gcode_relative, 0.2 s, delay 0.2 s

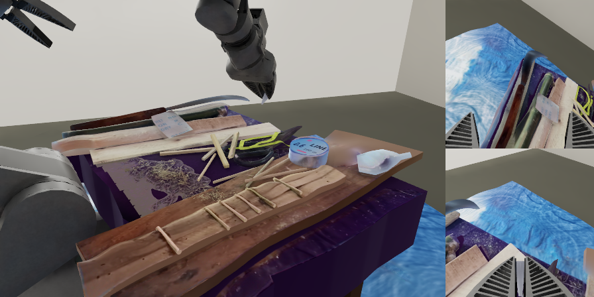R 763 -25 119, 63 42 -65, 57 -82 2, 10. L 355 280 251, 77 2 -64, 33 -87 37, 119. Camera 228 -706 348, 47 78 -40, 86 -52 0

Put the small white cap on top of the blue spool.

T1 G91 G1 X-0.4 Y-46.3 Z-8.6 A-0.6 B2.8 C-8.9 S5.4
